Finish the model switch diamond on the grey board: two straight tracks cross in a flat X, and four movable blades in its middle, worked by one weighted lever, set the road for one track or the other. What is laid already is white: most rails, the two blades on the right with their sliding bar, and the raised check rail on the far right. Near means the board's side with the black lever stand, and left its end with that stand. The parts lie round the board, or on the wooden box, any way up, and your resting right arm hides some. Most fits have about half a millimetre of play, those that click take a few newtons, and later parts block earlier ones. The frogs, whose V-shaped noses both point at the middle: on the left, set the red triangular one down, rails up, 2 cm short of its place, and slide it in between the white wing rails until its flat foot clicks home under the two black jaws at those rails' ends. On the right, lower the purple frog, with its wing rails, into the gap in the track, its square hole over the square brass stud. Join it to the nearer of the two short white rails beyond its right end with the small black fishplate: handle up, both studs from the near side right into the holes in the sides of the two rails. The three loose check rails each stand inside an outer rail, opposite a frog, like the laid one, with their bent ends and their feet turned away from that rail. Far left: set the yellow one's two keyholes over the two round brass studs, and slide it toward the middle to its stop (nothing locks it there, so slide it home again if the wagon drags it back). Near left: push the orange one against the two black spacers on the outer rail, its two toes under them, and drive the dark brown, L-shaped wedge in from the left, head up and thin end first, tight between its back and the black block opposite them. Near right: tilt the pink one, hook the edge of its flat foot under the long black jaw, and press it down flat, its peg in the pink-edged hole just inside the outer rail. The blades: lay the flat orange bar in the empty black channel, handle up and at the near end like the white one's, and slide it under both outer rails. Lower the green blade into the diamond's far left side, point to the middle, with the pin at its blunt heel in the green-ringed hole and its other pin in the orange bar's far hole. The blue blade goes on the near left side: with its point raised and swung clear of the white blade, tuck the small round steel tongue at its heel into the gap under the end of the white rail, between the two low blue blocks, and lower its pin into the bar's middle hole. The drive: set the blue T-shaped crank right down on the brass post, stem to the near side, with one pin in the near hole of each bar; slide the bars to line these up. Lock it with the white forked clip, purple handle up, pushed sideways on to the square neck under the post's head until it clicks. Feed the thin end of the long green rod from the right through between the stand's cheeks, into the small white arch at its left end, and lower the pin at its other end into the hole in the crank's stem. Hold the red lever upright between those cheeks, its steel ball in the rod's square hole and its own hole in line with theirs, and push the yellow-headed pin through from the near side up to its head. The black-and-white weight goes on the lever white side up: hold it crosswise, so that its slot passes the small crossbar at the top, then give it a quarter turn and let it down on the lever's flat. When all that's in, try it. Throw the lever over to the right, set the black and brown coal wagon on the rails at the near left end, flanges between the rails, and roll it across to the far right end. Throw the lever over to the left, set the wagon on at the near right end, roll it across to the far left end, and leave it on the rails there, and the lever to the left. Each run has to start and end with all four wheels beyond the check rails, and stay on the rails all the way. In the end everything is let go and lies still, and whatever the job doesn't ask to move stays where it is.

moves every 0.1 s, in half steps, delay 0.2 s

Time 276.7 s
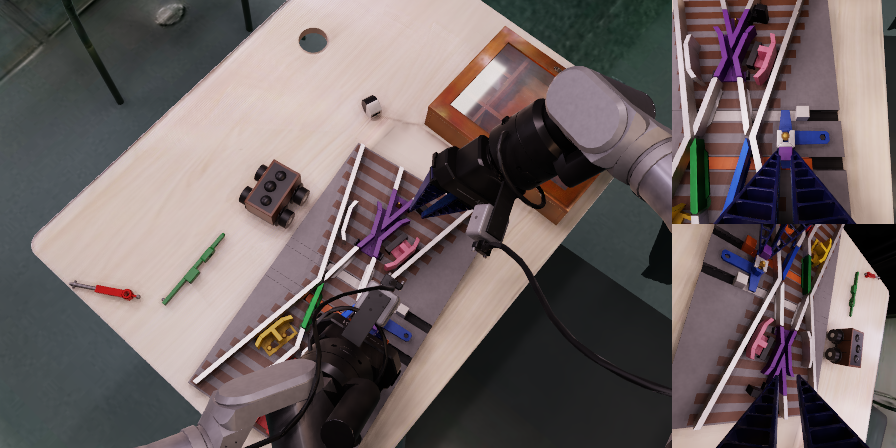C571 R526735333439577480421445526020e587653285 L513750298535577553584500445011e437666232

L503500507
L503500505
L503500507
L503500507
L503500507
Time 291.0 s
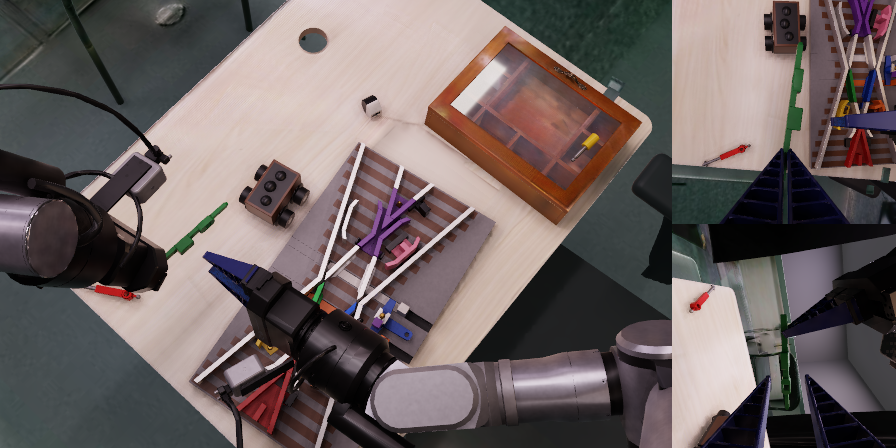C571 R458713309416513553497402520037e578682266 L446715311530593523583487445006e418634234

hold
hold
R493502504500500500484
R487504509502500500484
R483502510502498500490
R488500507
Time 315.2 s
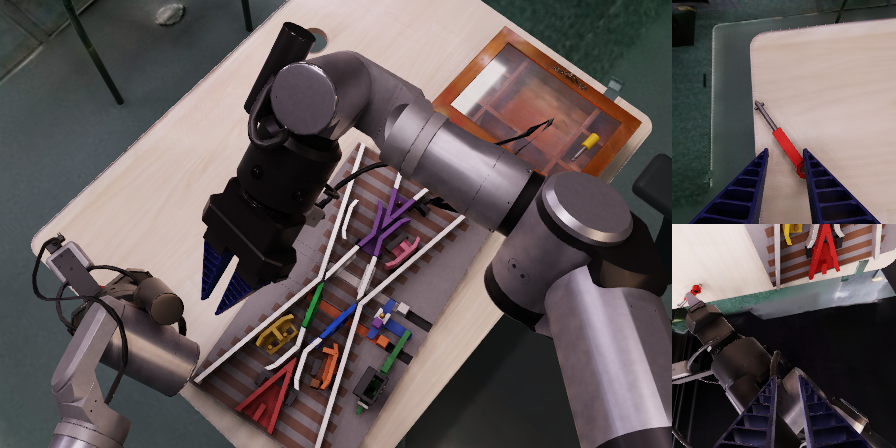C571 R463705293457573447568488428024e546652294 L415756311458580544574502568035e432675222

L499512506
L499510504
L500506500
L502504500
L502502500498500500464e500490510
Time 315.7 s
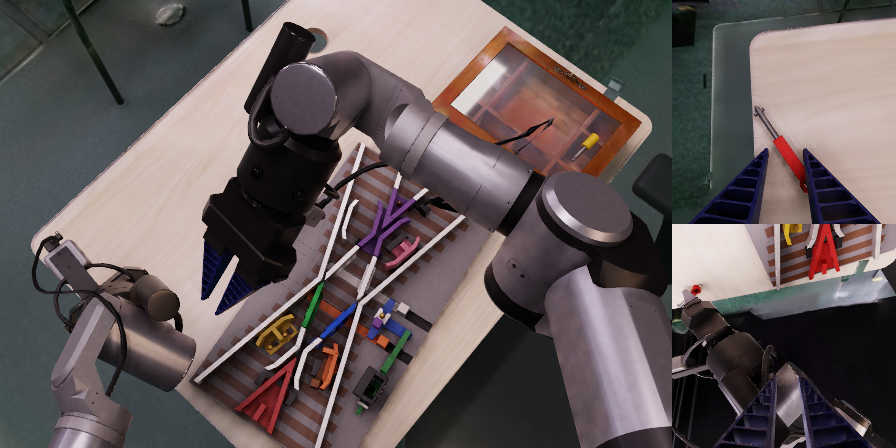C571 R463705293457573447568488428024e546652294 L414758312458580543574502568035e434675223

L504502501498500500464e500490508
L498500501500500502478
L499502498500500502490
L504502499500500500490
L504502499500500500490
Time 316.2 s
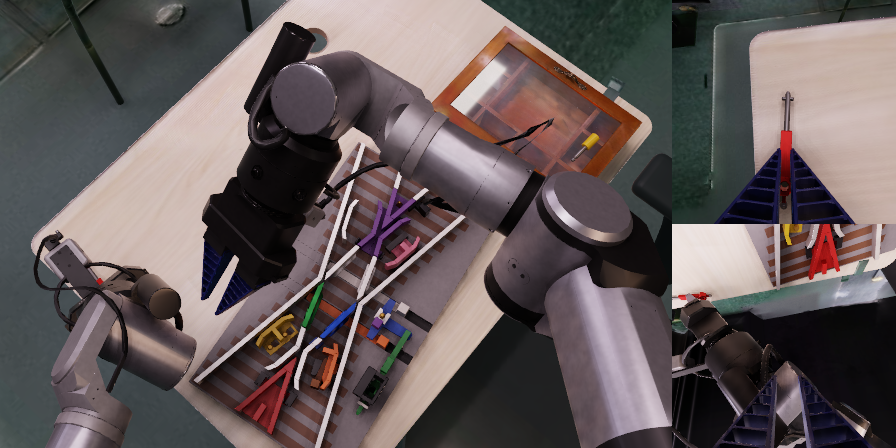C571 R463705293457573447568488428024e546652294 L414758313458580543574502568011e434674224

hold
hold
hold
hold
R504500499492510492500 L500480498
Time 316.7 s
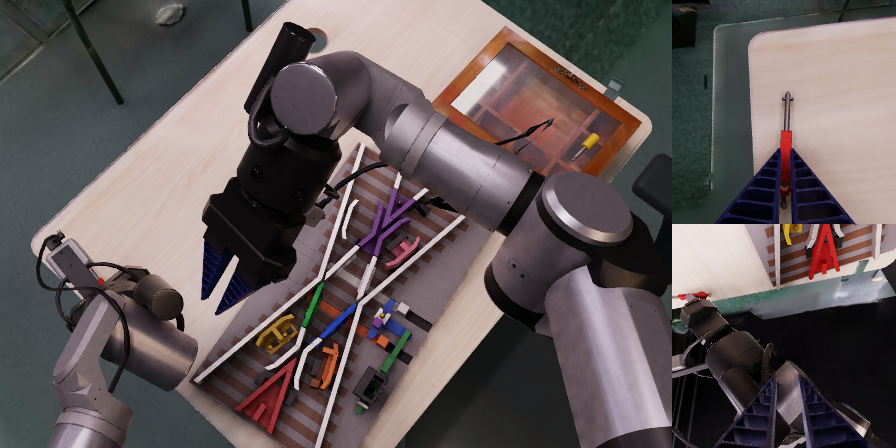C571 R463705293457573447568488428024e546652294 L414758313458580543574502568011e432674223

R509498498483518486500 L500460498
R513500499483520484500 L504438499504506499490
R516504502483520484500 L513428497506512499490
R514504501489514487500 L512440495506512499490
R515504499489514487507 L520442492510518500490
R516504500485516484507 L524438485514522501490
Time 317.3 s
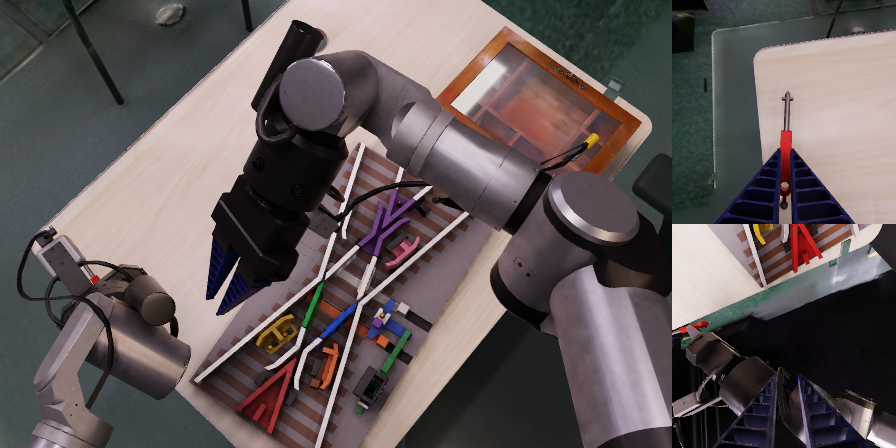C571 R464703293457571444553470421024e548652294 L417745311461579547577500563011e423673218

R515506499487514487500 L522444485512522501490e446484460
R515506499487514487500 L529448480514524501490e448482459
R517504498485518484500 L534444477518526502490
R515506497489514487500 L533458481514520501490
R513506497489514487505 L536462478516520504490
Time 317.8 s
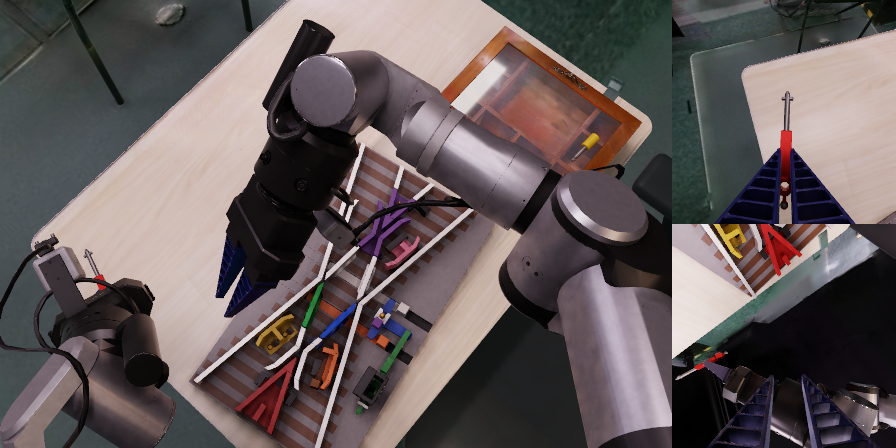C571 R467703292458569441537453420030e550652294 L424732306472572563588494546011e412671208

R513506497486518482505 L544458471519524507490
R513508499489512487500 L535472473514520503490
R509510496489512487500 L539474474516520504490
R510512492484518482500 L543468467521522507490
R508510494489514487500 L540480470513518505490
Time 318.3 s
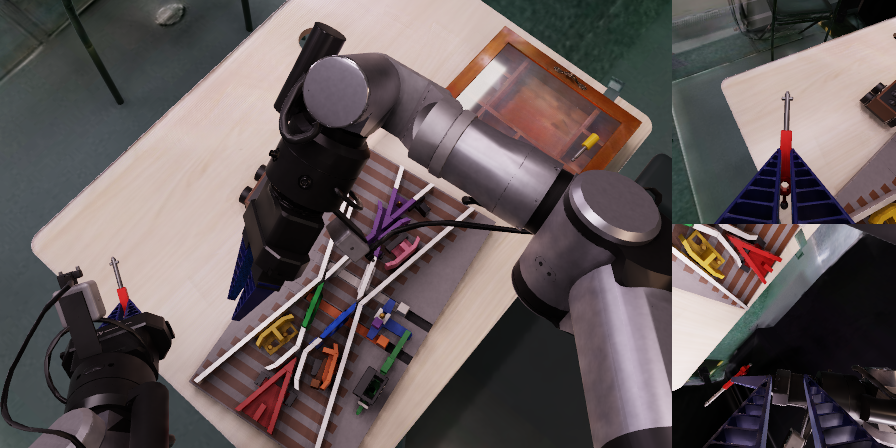C571 R469704292459567439520441422034e553652294 L433723300481562576595493529011e406670196

R504514491491512487500 L540484470515518506490e489500467
R499518485485516484500 L547476468524522510490
R501516488491510487500 L538492468513516505490
R501510494497504495500 L538494468515514506490
R500506498 L545486466526518512490
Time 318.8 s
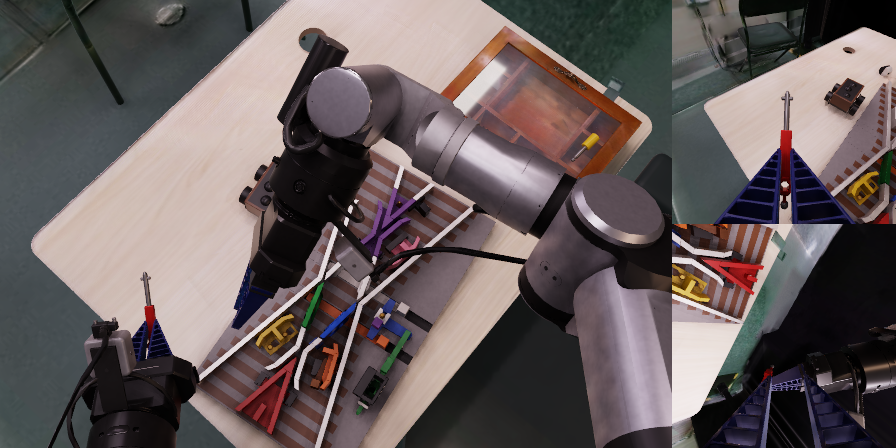C571 R470706289459566436503431427034e554653294 L444719291492550587599495512011e404672184

R502506500 L559504452526522512490
R502506500 L551504459526520512490
R501504502 L527508473515510508490
R504504501 L524510479513508507490
R502504500 L525502481520510511490e513512479
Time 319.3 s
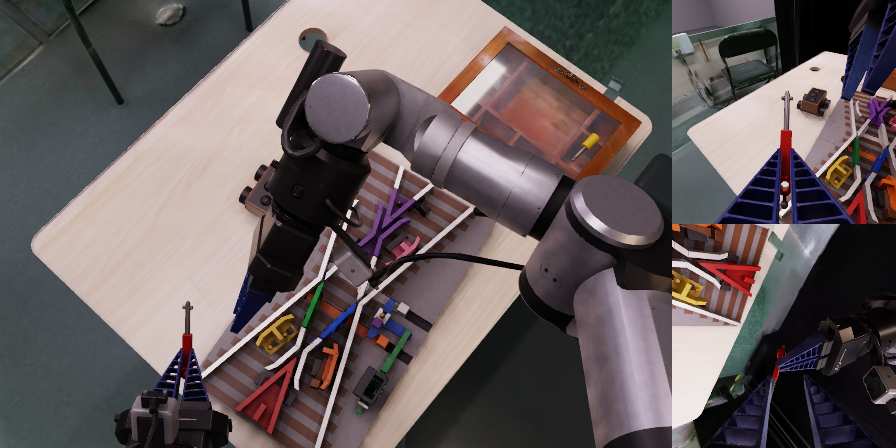C571 R470706289459566437503431427034e554654294 L455718283502530596600504497010e408677173

L526512475516510510490e513510479
L513506487509506506490
L511508490507504504490
L512504493511504507490
L513512491507504506490
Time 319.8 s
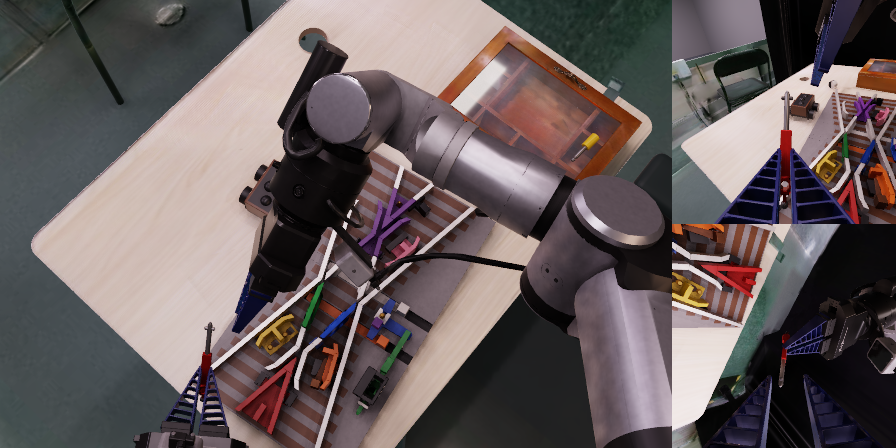C571 R470707289459566437502431427034e554654294 L460718279507516598599511492010e411679168

L510508492507504504490
L510506492507504504490
L512508493505504505490
L510506492507502506490
L505502495505502503490
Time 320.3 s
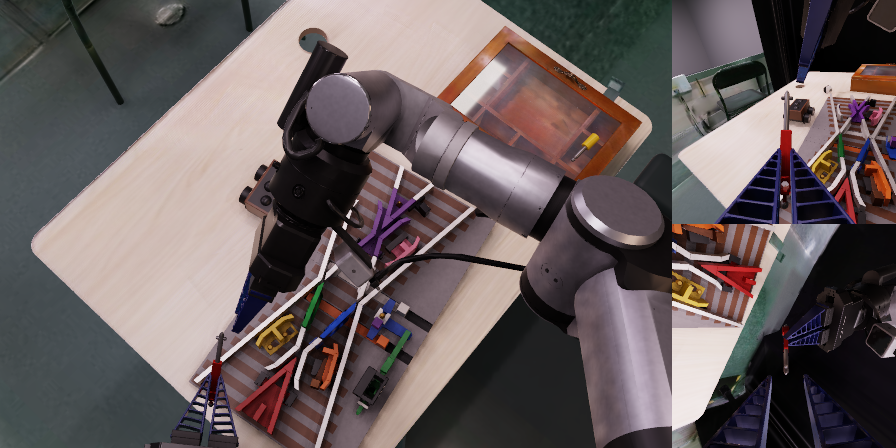C571 R470707289459566437502431427034e554654294 L463720277509511599598515489010e413681167

hold
hold
hold
hold
hold
hold
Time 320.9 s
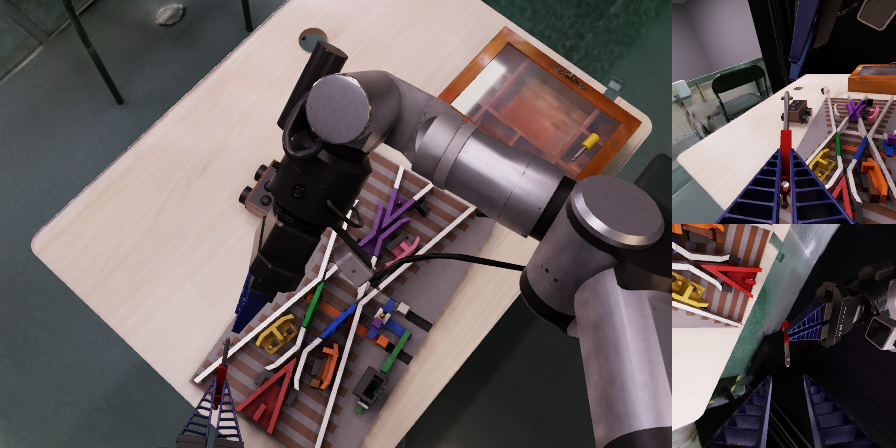C571 R470707289459566437502431427034e554654294 L464721276510509599598516489010e414682167

hold
R497504495500500500483
R494510490500498500483
R494514484500498500490
R496510489
R496508489
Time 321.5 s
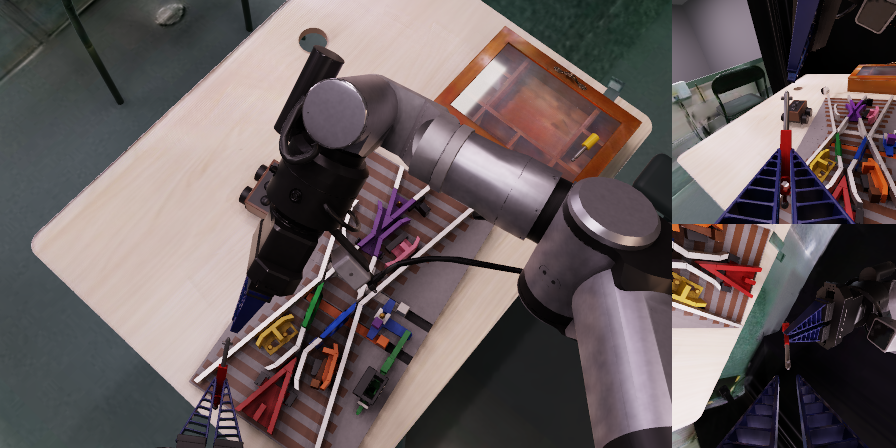C571 R469708287459566437503432427019e553655293 L464721276510509599598517489010e414682167

R495510488
R493512486
R496510489
R496508489
R496510491
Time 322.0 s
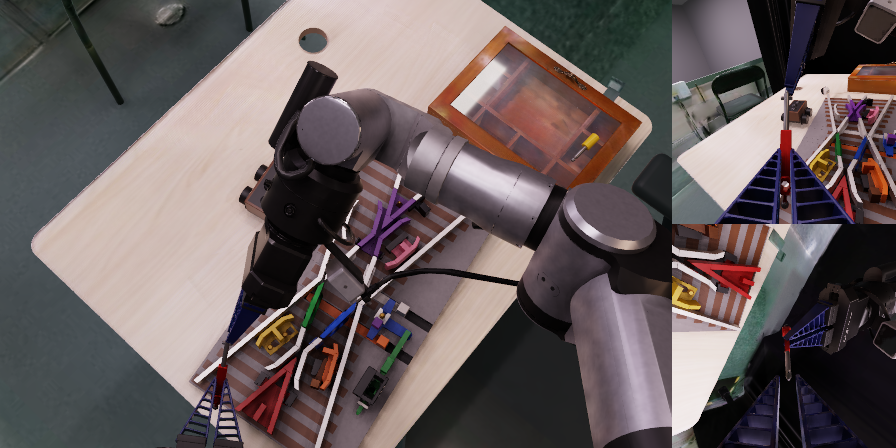C571 R467711285459566437503432427019e553656293 L464721276510509599598517489010e414682167

R495510488
R494510490
R495510488
R495510488
R498506491
